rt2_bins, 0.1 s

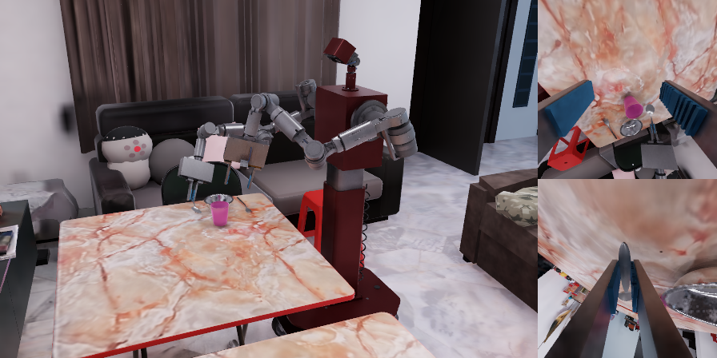R 612 -230 54, 32 51 -79, -93 0 -38, 11. L 508 135 237, 23 -9 -97, 94 -25 25, 74. Camera 958 1674 834, -32 -88 -34, -94 35 0

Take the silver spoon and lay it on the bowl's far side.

0 129 127 129 128 128 128 255 128 128 128 128 128 128 1
